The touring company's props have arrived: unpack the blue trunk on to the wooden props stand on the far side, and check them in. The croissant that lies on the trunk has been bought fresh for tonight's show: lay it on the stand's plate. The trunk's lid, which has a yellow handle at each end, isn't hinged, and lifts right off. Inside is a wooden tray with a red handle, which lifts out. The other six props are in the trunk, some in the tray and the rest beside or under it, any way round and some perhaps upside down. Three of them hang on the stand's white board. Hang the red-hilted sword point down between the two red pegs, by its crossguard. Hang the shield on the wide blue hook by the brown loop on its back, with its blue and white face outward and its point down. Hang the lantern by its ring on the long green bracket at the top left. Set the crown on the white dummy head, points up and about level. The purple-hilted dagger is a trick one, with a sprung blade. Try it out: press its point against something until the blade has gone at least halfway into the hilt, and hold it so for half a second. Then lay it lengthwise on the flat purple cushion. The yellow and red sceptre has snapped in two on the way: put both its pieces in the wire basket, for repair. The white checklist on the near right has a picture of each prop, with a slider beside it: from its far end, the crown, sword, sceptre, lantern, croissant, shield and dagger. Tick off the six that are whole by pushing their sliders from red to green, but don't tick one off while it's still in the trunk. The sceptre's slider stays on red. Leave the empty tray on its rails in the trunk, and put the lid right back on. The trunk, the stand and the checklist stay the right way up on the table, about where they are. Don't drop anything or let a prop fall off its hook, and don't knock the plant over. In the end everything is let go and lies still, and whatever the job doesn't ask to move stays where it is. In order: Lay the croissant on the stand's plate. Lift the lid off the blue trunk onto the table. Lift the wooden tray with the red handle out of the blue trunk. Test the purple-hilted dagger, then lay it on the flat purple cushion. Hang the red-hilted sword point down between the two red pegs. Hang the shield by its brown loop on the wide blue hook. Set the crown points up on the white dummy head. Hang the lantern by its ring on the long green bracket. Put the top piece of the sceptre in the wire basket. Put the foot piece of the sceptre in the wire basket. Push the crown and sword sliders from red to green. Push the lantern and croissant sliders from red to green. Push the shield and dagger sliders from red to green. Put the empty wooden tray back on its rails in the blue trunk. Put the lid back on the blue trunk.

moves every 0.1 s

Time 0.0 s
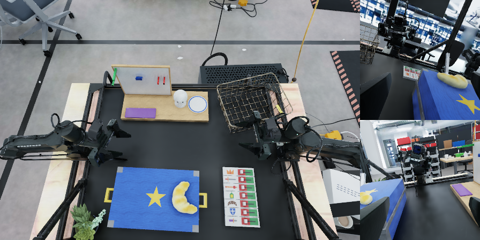C566 R552679316400493500498517599080 L450677304599493484483464408080

R492500491507495497485
R483500482513489495485
R472496470522482492490
R465494462528477490500
R460497456532474488500
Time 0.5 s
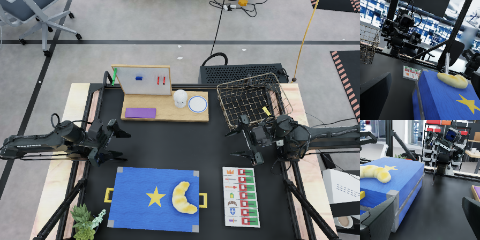C566 R541681303404513474472487595066 L450677304599493484483464408080

R459498456533473487500
R458499456533473486500
R458499457533473486500
R459498457532473486500
R459499457532474487500
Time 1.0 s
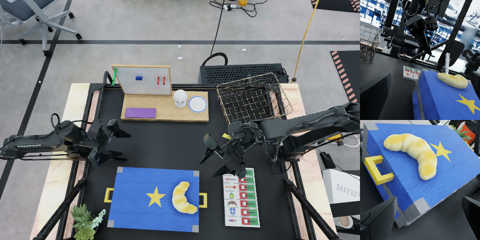C566 R520683281434558452426457552065 L450677304599493484483464408080

R460499459532475487500
R461499460531475487500
R467498467527478489500
R472498472523481491500
R479498480516487493500
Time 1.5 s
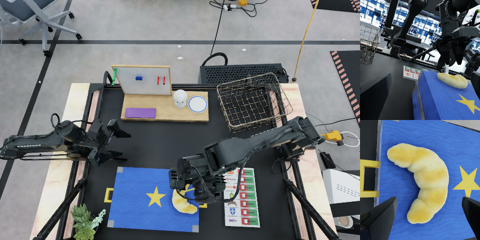C566 R504684264466588467407463497065 L450677304599493484483464408080

R484498485511491495500
R492498493505496498500
R497498498
R498498500
R498497500
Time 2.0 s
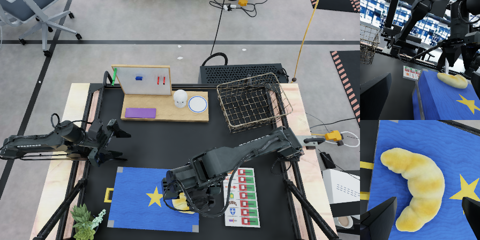C566 R501685261471592472406467489065 L450677304599493484483464408080

R499497500
R499498500
R499498500
R499498500
R499498500
R500498499
R500498499
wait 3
R495509497500498501500
R489517493500495502500
R489522492500496501500
R492520494
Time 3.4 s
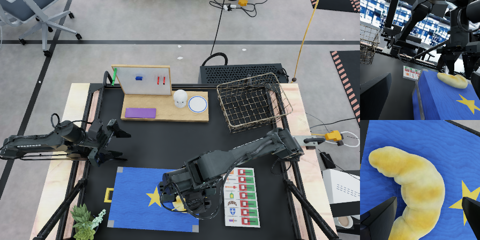C566 R498690259471591470407465485065 L450677304599493484483464408080

R495513495
R496510496
R498506498500501500495
R499502500500501500495
R500501500500500500490
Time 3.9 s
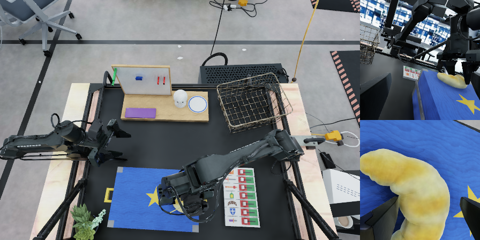C566 R497695257471591470407465486060 L450677304599493484483464408080

R500500500500500500490
R500500500500500500490
R500499500500500500490
R500499500500500500490
R500500500500500500490
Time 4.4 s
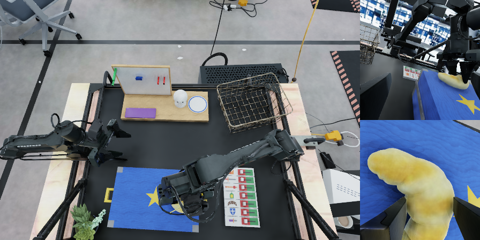C566 R497694258471591470407465486043 L450677304599493484483464408080

R499500500500500500490
R500500500500500500490
R500500500500500500490
R500500500500500500495
R500499500500500500495
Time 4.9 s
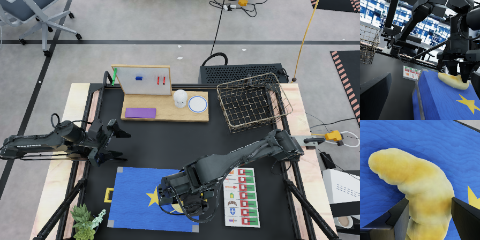C566 R497695257471591470407465486039 L450677304599493484483464408080

R500493500500500500495
R500487500500500500505
R500482500
R501481500
R501488500
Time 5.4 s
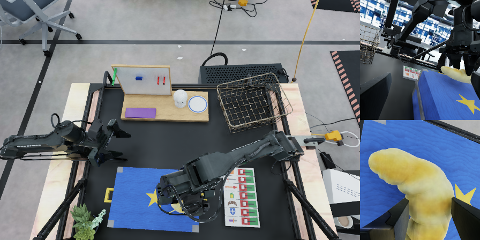C566 R497688257471591470407465486040 L450677304599493484483464408080

R500496501
hold
hold
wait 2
R502502514500507500500
R505503528499514500500
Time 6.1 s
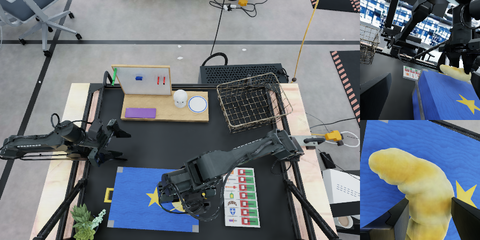C566 R498688260470591471407466490039 L450677304599493484483464408080

R509506547499522499500
R511506559499527499500
R512506566500530499500
R513506566500531499500
R514506566500531500500
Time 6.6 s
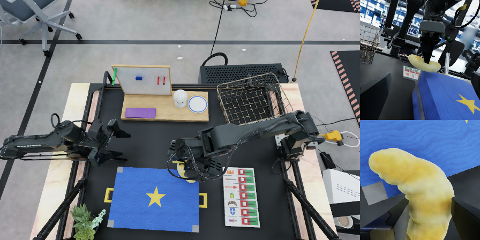C566 R503690291460591490413466535039 L450677304599493484483464408080

R514507567500531500500
R514508566500531500500
R513509566500531499500
R514512566499531499500
R514513565499530500500
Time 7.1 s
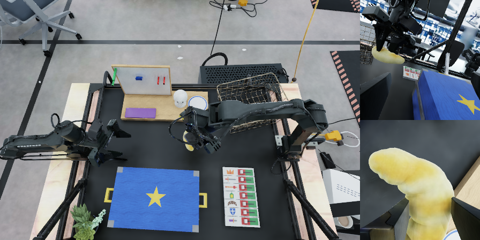C566 R510694324461591512443466575039 L450677304598493484483464408080

R514514565500530500500
R513515565500530500500
R514516565500530500500
R514517564500530500500
R514515562500529500500
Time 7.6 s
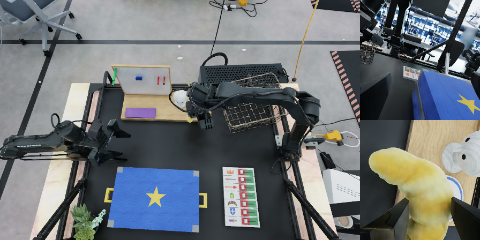C566 R517702356473591530487465593039 L450677304598493484483464408080

R513514558500527500500
R510513547500522500500
R508513537500517500500
R504519521500510500500
R502524512500505500500
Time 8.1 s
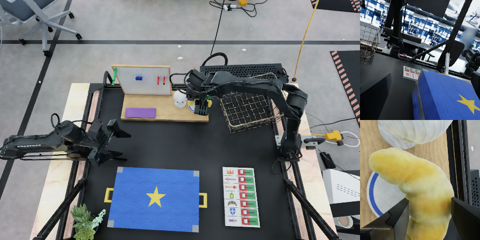C566 R521710374483591538516465592039 L450677304598493484483464408080

R500523504
R499518502
R500513501
R500512499
R501507500
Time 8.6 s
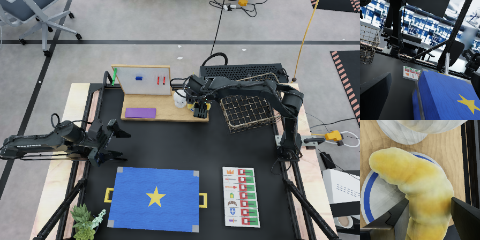C566 R521717375483591538516465592039 L450677304598493484483464408080

R500502500
hold
hold
hold
hold
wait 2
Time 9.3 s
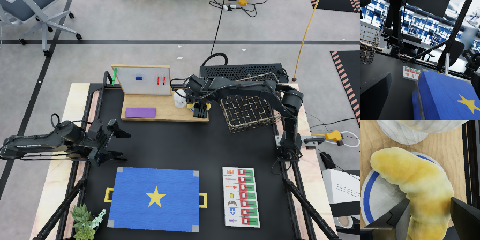C566 R521718375483591538516465592038 L450677304598493484483464408080

R500501500500500500520 L495504491496504510482
R500501501500500500520 L490507482492508520482
R500501500500500500513 L484513470491511533489
L480514463492512540500
R502491496 L475515459500511543500
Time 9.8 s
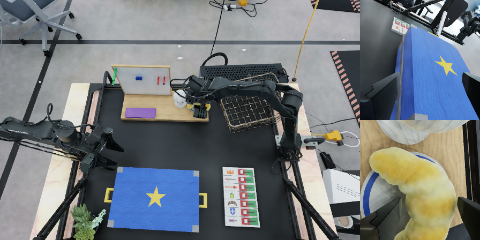C566 R521718375483591538516465592056 L443682291588536467490447416063

R504483492 L473516458507510543500
R505475487499500500505 L472514456518509538500
R506472483499500500505 L471515455525509534500
R505479471498499501500 L475514460529508523500
R502487461497499503500 L478512466529508514500
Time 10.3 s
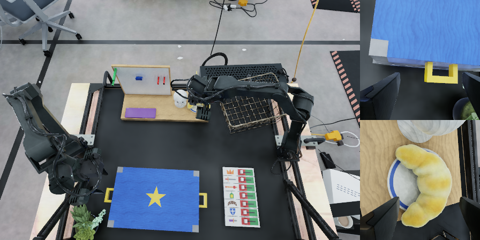C566 R523707365482591537516466593060 L430690270546587482501480402063

R501492445495498504500 L485509475523507506500
R502493434494497504500 L489505482517505503500
R502491428493496504495 L495503492509502501500
R502492428493496504495 L498501497
R502492429493497504491
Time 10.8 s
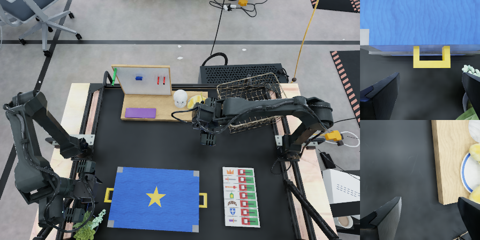C566 R524703336475593527513475596057 L426692264542591498496500400063

R502491429493497505494
R502490429493497505507
R502490429493497504510
R502489429493497504507
R501489429493497505500
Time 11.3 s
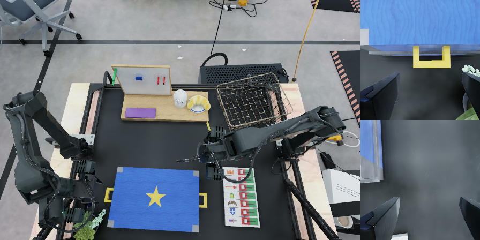C566 R525697297466593515509488599061 L426692264542591498496500400063

R501489429493496505500
R502489429493496504500
R502489434494497504500
R502490439494498504500
R501492455495499503500
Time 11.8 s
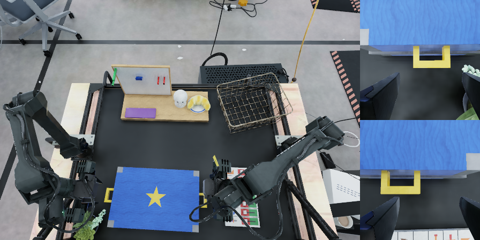C566 R526693264459591504505498600061 L426692264542591498496500400063

R500494467497499502500
R500497484
R500499495
hold
hold
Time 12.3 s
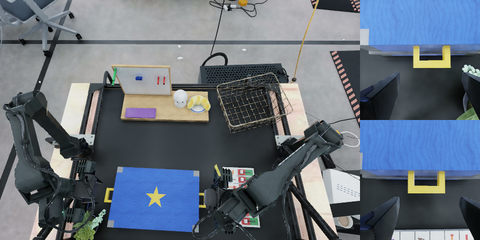C566 R526692258457590502504500600061 L426692264542591498496500400063

hold
hold
R495511499 L507511498
R488522499 L514522497500500499500
R487526499 L515526498
R489524499 L512524499
